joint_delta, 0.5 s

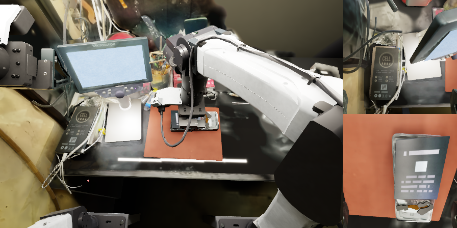R joints 31 111 94 -75 -1 -62, 309 -44 109, -2 0 -100, 100 4 -2, 98. L joints 13 77 98 -83 7 11, 280 272 301, 48 -1 -88, 0 -100 1, 98. Camera 58 2 556, 49 1 -87, 2 -100 0

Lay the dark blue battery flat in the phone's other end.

R497502504499503502501 L500500500500500500501
